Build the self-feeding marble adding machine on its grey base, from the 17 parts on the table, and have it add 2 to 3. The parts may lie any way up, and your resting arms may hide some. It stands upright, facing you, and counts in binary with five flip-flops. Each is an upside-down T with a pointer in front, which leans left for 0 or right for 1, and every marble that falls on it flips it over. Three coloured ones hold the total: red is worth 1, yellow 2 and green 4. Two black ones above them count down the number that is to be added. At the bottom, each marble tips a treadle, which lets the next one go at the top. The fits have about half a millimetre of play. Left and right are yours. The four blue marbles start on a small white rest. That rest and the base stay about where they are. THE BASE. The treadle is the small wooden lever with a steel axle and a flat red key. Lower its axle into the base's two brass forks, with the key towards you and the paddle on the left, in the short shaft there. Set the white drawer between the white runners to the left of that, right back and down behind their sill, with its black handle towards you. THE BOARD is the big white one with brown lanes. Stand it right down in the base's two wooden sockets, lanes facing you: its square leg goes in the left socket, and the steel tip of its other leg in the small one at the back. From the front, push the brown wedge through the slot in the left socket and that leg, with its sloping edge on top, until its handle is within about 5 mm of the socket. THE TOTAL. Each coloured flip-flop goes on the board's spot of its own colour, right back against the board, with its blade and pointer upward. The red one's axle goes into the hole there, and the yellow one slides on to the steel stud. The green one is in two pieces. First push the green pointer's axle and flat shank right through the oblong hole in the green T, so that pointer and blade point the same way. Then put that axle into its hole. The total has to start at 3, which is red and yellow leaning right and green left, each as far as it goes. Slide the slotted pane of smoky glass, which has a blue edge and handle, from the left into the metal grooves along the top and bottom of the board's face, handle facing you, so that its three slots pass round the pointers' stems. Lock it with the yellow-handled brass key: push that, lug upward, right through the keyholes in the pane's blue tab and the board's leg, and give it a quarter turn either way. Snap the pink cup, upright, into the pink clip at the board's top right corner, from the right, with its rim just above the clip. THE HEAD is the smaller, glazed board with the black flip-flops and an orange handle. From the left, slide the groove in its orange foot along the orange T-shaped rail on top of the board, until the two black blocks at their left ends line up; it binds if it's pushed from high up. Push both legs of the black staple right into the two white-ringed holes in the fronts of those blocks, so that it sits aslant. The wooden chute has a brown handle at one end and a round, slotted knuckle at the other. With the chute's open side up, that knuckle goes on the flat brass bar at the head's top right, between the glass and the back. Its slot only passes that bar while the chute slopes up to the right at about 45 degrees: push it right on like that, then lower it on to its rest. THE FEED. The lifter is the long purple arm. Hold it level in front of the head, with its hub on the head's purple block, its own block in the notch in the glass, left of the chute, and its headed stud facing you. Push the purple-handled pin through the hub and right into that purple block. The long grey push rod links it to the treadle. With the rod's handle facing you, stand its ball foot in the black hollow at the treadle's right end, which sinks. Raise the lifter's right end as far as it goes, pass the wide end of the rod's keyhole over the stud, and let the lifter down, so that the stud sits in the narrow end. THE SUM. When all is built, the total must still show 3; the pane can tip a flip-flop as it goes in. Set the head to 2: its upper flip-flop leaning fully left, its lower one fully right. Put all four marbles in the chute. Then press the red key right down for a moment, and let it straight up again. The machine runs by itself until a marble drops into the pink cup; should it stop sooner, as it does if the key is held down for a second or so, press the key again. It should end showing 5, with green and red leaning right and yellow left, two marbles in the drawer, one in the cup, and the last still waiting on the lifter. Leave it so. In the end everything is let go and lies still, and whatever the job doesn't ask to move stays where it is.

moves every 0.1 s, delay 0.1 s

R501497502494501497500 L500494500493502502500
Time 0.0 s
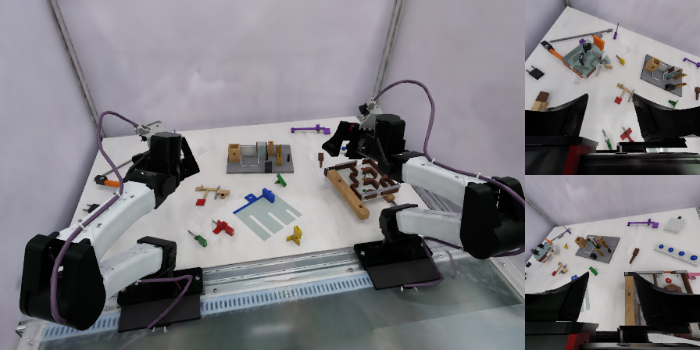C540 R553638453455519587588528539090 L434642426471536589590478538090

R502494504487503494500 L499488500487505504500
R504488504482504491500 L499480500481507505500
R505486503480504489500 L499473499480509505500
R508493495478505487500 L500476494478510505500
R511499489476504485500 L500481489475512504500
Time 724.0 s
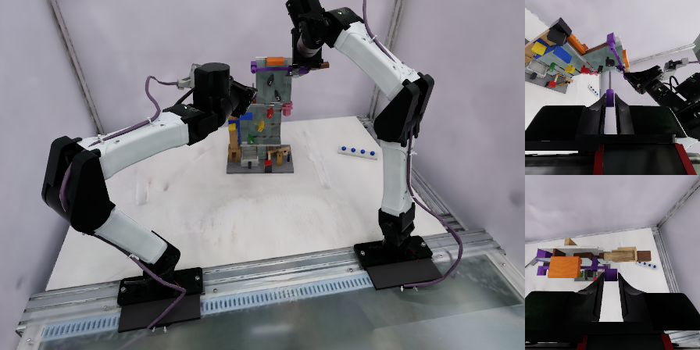C540 R526590483499548588600497502026 L490593447521510597537407502015

R498499508
R499499506
R500501502
R500502499
hold
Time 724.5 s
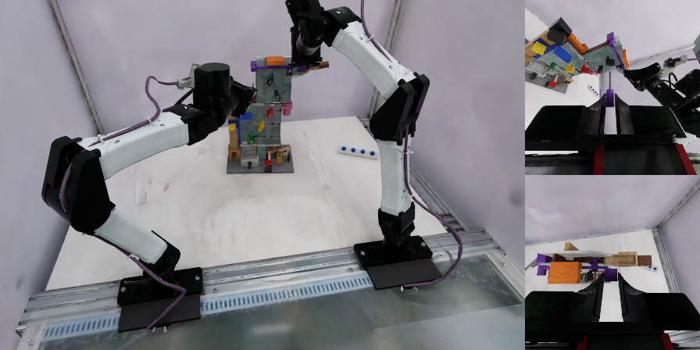C540 R525589485499548588600498502026 L490593447521510597537407502015

hold
R500502499
hold
R500502499
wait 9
R500502499
R500503499
R500502500
R501502500
R501498500
hold
R500498500
R500498500
hold
hold
hold
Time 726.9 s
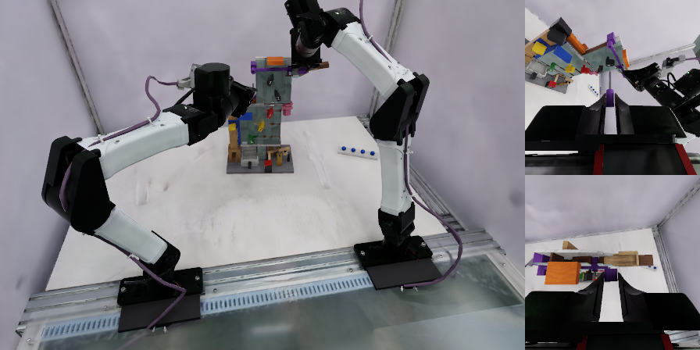C540 R525590485499548588600497502026 L490593447521510597537407502015

R501498499
R501498499
R501498499
R501498499
R501498499
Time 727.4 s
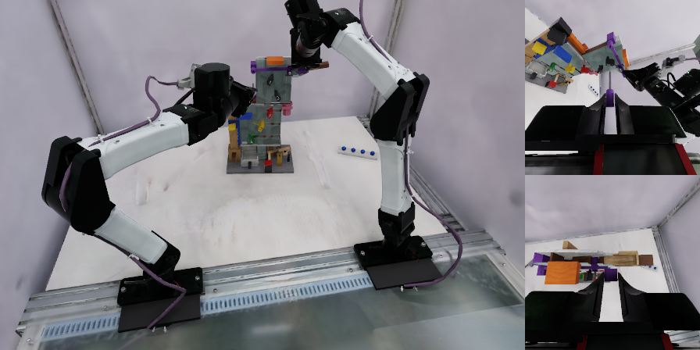C540 R525590485499548588600497502026 L490593447521510597537407502015

R501498499
R501498499
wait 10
L499500508
L498500516
L498500516
L500499519
L501493518
L501488518503501499490
L500486515504501498490
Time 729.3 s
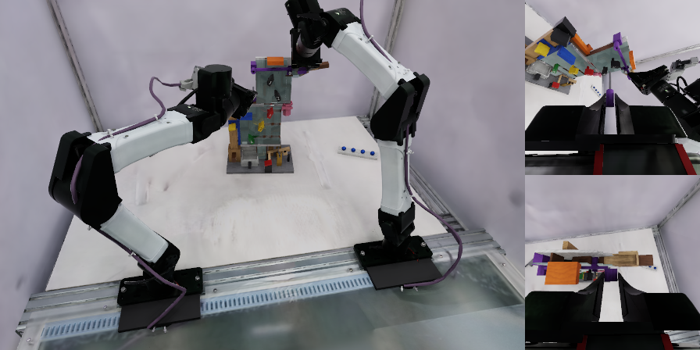C540 R525590485499548588600497502026 L490597451520513597539408504015

L500484512504501498490
L500484512504501499490
L500485513504501499490
L500486515504501499490
L500487514503501499490
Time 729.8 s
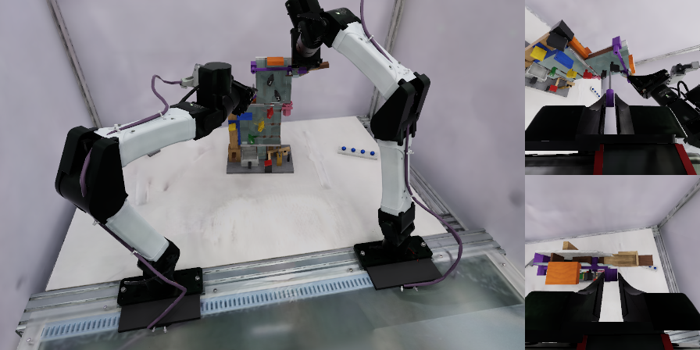C540 R526590485499548588600497503026 L490597455521512597538408503015

L500486512503500499490
L500485508504500499490
L500485506504500499490
L499486505503500499490
L499487505
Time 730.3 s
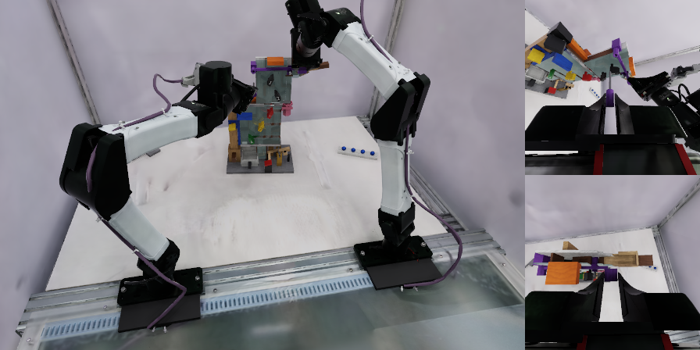C540 R526590485499548588600497503026 L490597457521512597538407503015

L499488505
L499489504
L499494502
L500499501
hold
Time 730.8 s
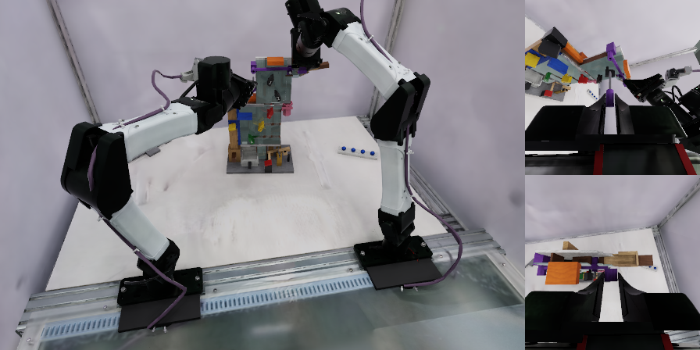C540 R526590485499548588600497503026 L490594458521509597537407501015

hold
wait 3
L500500503
L500500505
L500500508
L500500508
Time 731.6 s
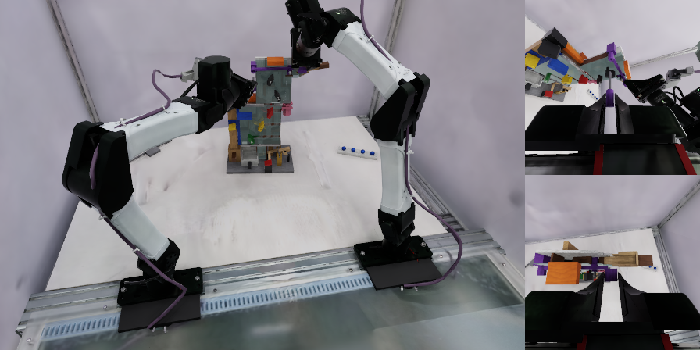C540 R526590485499548588600497503026 L490594459521510597537407501015

L500499508
L500498508
L501497505
L501497503
L501497500
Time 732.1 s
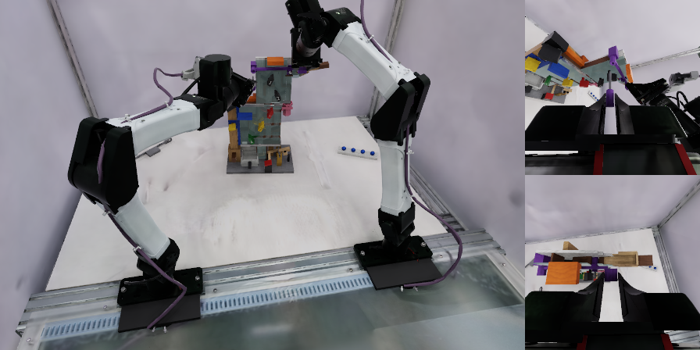C540 R526590485499548588600497503026 L489595462521511597538407502015

L501496500
L501496500
L500496500
L500497500
hold
L500499502
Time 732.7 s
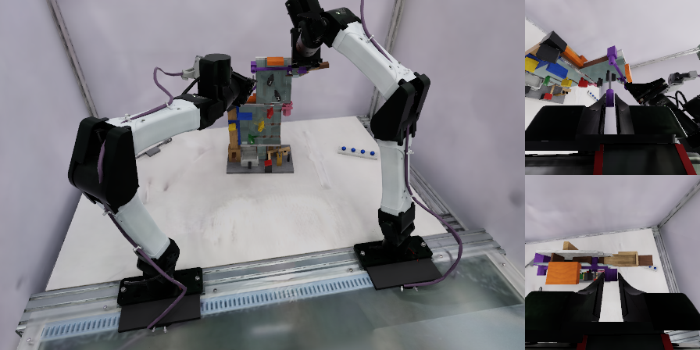C540 R526590485499548588600498503026 L490594462521510597537407501015

L500499504
L500500506
L500501507
L500501507
L500501507
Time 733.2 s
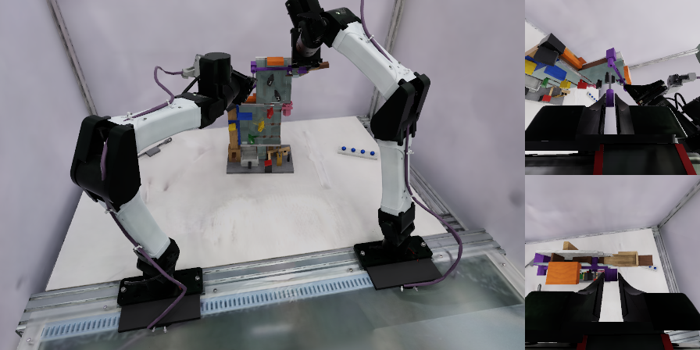C540 R526590485499548588600498503026 L490594464521510597537407501015

L500500505
L501500503
L501501501
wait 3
L500501501
L500500503
L500499504
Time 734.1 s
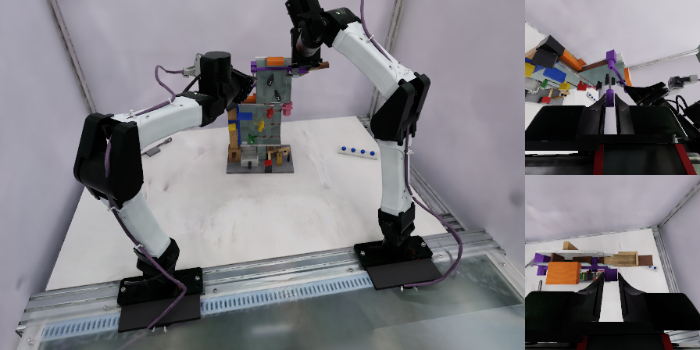C540 R526590485499548588600498503026 L490594466521510597537407501015

L500498505500500501490
L500499505
L500500505
L499501506
L499502506
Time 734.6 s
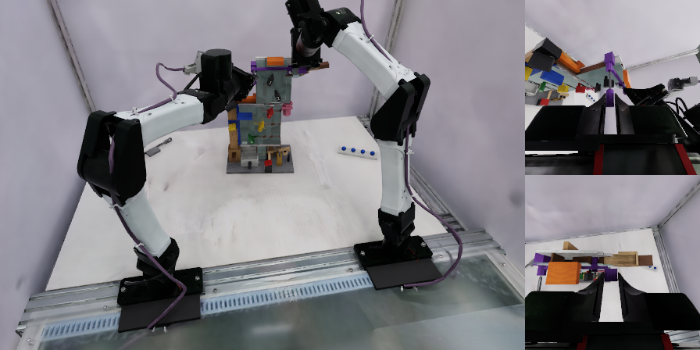C540 R526590485499548588600498503026 L490593468521509597537407501015

L499502506
L499501506
L499500504
hold
hold
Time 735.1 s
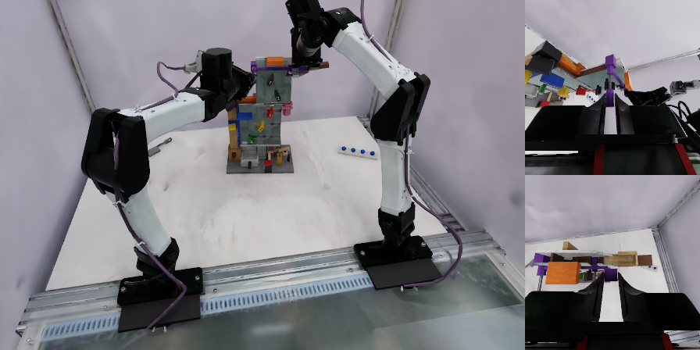C540 R526590485499548588600497502026 L490593470521510597538407501015

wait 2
L500503502
L500505504498500501490
L499506507497500501490
L499507508496500501490
L500506508497500501490
L500504507
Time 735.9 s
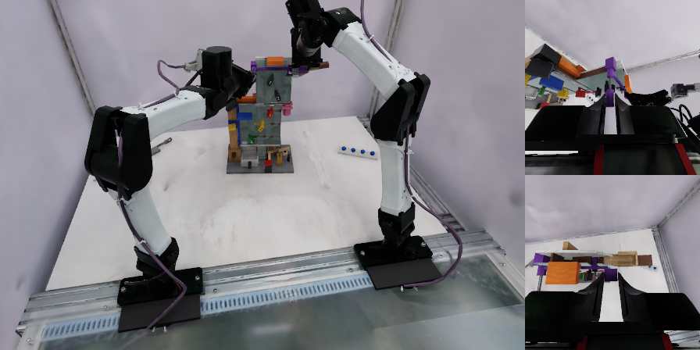C540 R526590485499548588600497502026 L490593473521510597538407501015

L500504505
L500503505498500500490
L500502505
L500502504
L500501505499500499490
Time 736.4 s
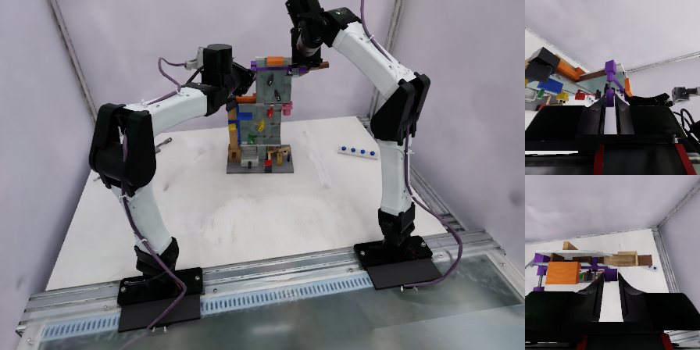C540 R526590485499548588600497502026 L490593475521511597538407502015

L500500505
L500500504
L500500503
hold
hold
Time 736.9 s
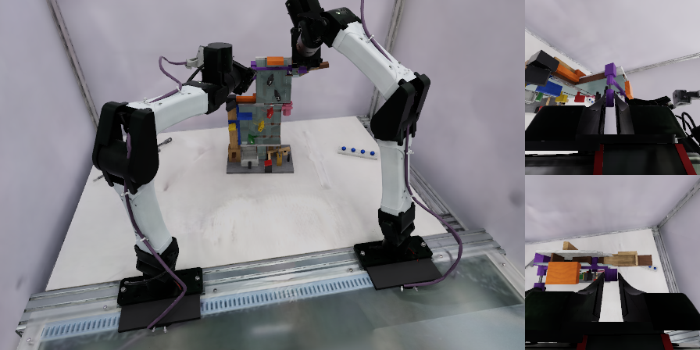C540 R526590485499548588600497502026 L490593477521511597538407502015

hold
R499501500500500500519
R499501500500500500519
R500501500500500500518
hold
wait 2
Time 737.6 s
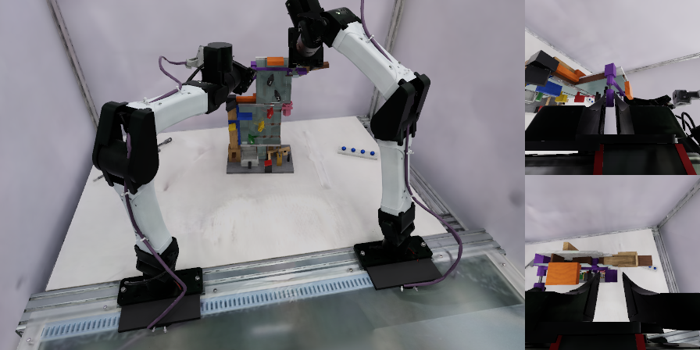C540 R526590485499548588600498502044 L490593477521511597538407502015

hold
R498500496499501499500
R496499491
R497494486
R497493483498501498500
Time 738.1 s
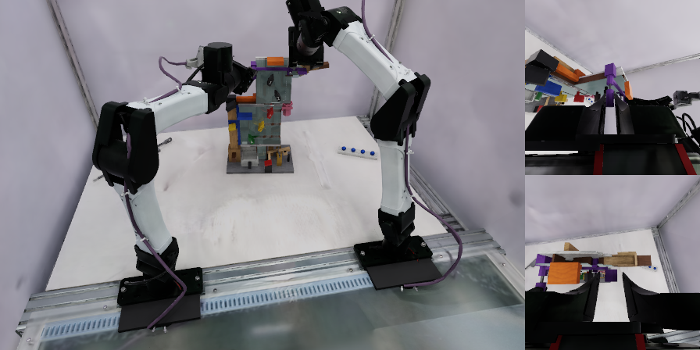C540 R525588484499547588600498502044 L490593477521511597537407503015

R500488480
R503487481498501498500
R503499487496501497500
R502514492494501494500
R500519497494501494500
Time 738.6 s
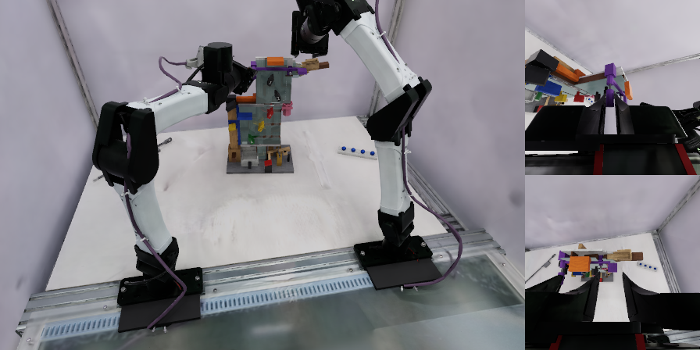C540 R526578478497544590600502503044 L490593477521511597537407503015

R498517499495501495500
R497515500495501496500
R497515500496501496500
R497513501496500496500
R497510501497500497500
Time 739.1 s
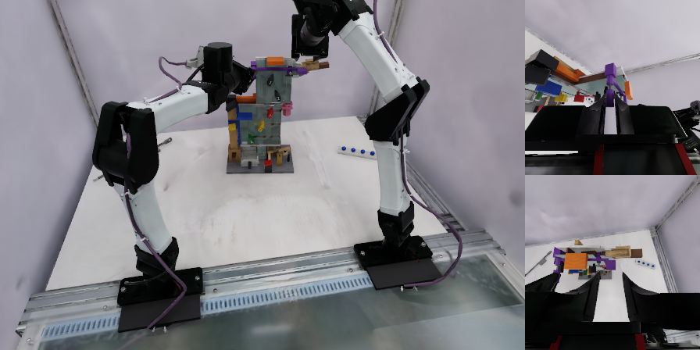C540 R526580477498546589600500502044 L490593476521511597537407503015

R499506501
R499502501
R500497499
R501494499
R501495500
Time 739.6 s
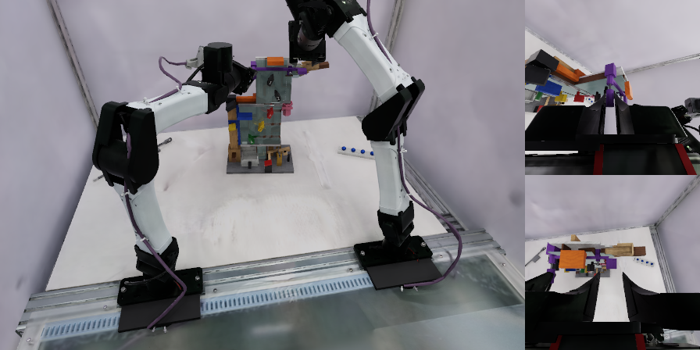C540 R525583477500549587600496502044 L490593476521511597537407503015

R501497500
R501498500
R500498500
R500498500
R500498500
hold
R500498500
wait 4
L500500502501500501490
L499501504
L499500506
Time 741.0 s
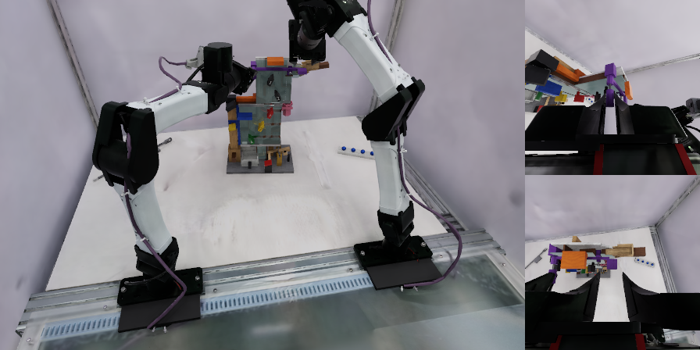C540 R525583478499548588600497502044 L490593477521511597537407503014

R501499499 L499500508
R501498499 L500501510500501501490
R501498499 L499500510
R501498499 L500500510
L501500509
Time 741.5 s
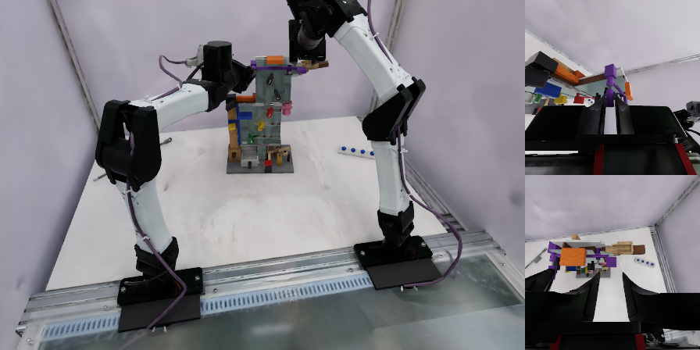C540 R525583478499548588600497502044 L489593479522512597537407503015

L501501507
L501501506
L501501504
L501501503
L501501503
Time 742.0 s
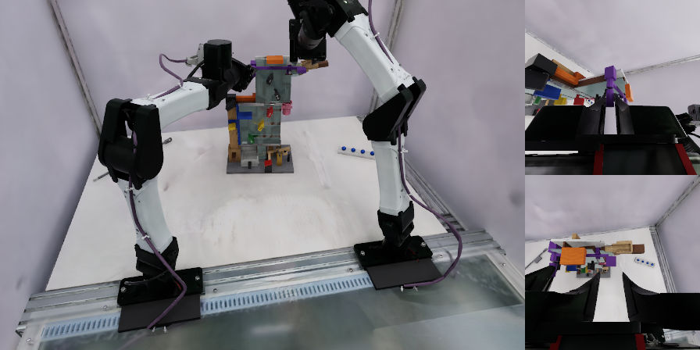C540 R526583477499548588600497502044 L489593480522512597537407503015

L501501502
L501501502
L501501502
hold
hold
hold
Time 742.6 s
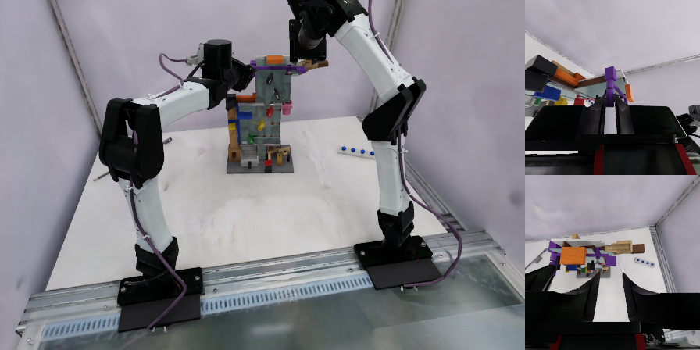C540 R526583477499548588600497502044 L489593481522512597538407503015

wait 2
L500500501499499499490
L498500503497498499490
L499500504
L499500504498499499490
L499500504
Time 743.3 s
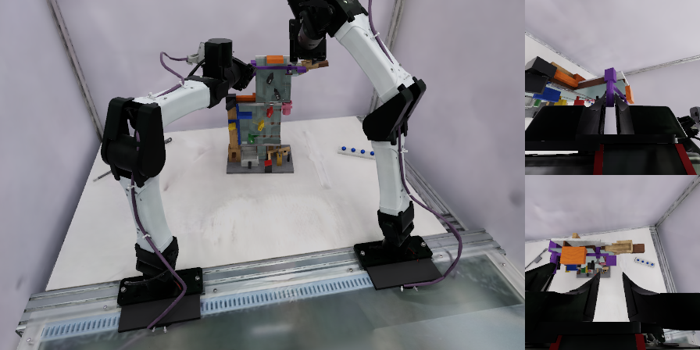C540 R526583477499548588600497502044 L489592482522512597538408503015

L499500504
L499501504
L499501503
L499501503
L499501503
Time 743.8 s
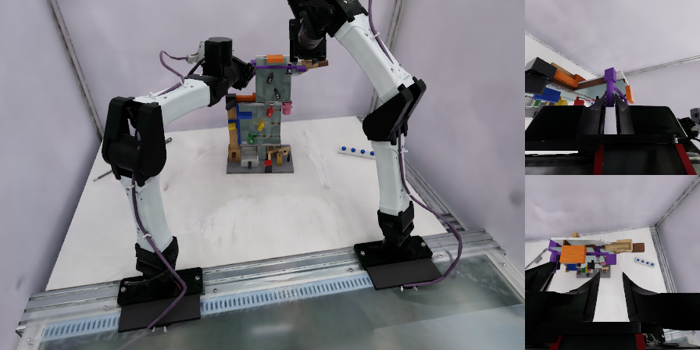C540 R526583477499548588600497502044 L489592483522513597538408504015

L499501503
L499501503
L499501503
L499501503
L500501501
L501501499
L501501498
L501501496
L500501495
L499501494
L498501495
L498501495
L498501495
L498501495
L498501495
L498501495
L498501495
L498501495
L498501495499499499529
L498501495499499499529
L498501495499499499527
L498501495
L498500495
L499496495
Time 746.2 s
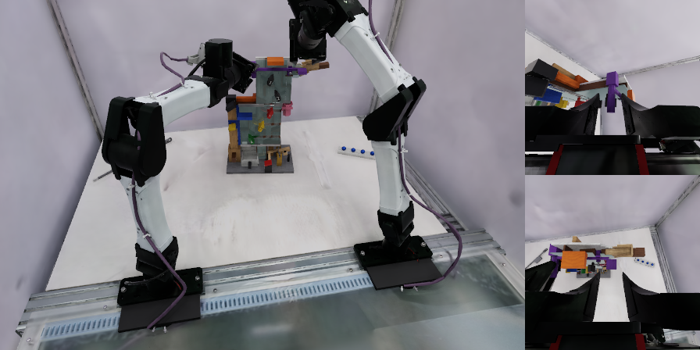C540 R526583477499548588600497502044 L489594482522514597539408505043

L499493495
L497493492
L494496490
L491499487
L490500487
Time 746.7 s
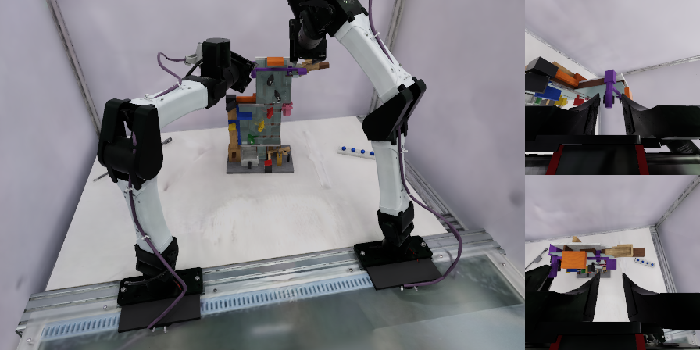C540 R526582477499548588600497502044 L488592479522513597537407504043

L489501489
L491502493
L493504495
L495505496
L495506496
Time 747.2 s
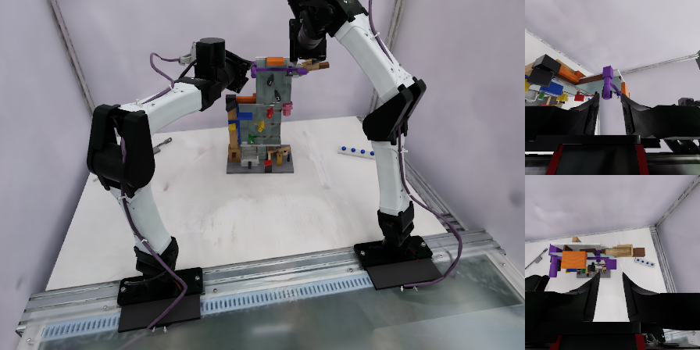C540 R526582477499548588600497502044 L486590474522511597537407502043

L494504495
L494503494
L495504496
L496506499
L497508502
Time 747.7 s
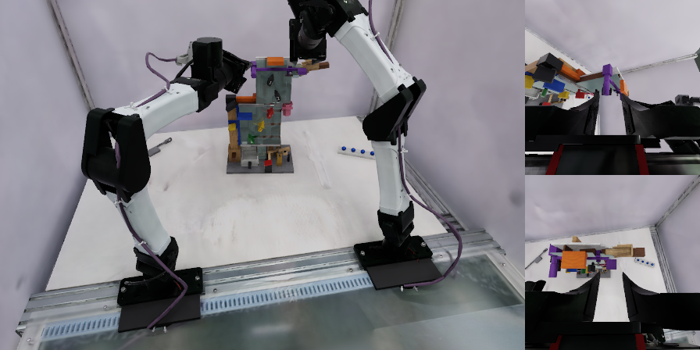C540 R526582477499548588600497502044 L485588471522511597536407502043

L498509503
L498509503
L498508503
L499507503
L500506503
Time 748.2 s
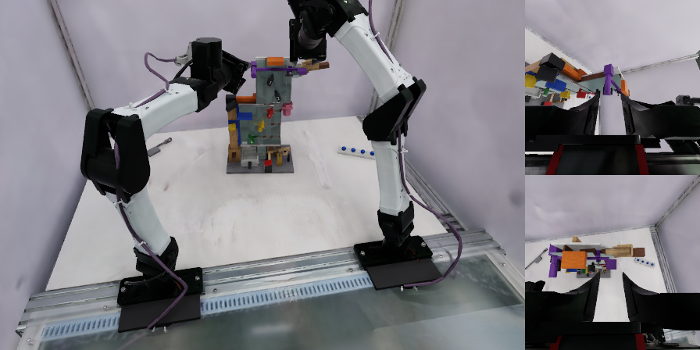C540 R526582477499548588600497502044 L484589472521512597537407504043

L501505502
L502504502
L502504502
L501503502
L501503502
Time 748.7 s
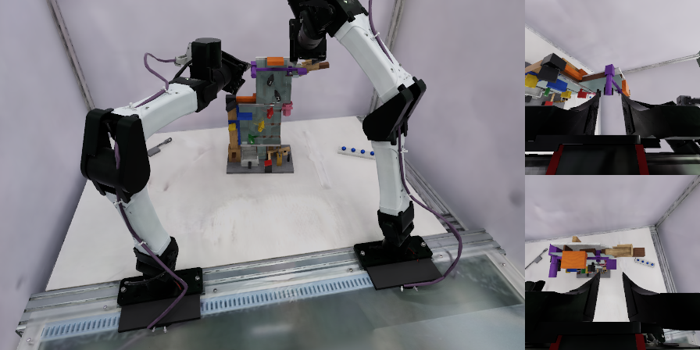C540 R526583477499548588600497502044 L484589472522513597537407504043

L501503502
hold
hold
hold
hold
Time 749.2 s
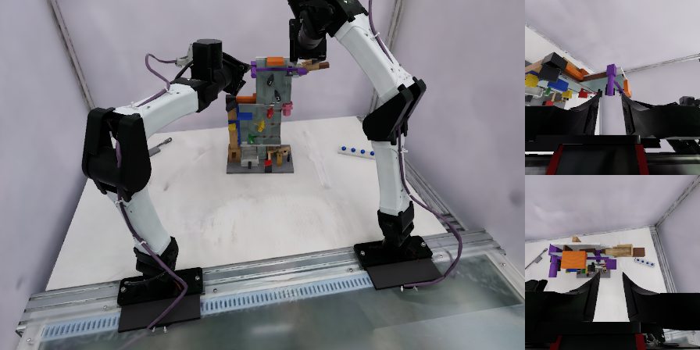C540 R526583477499548588600497502044 L484591472522514597537407505043

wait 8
R504500500501499501500 L492511505498498503500
R509499499 L484523510495497507500
R512499498502498502500 L477534515492496510500
R507494501503497503500 L482535513492497509500
R507501502503496503500 L480536511490497510536
R506507503502496502500 L476534509490497510536
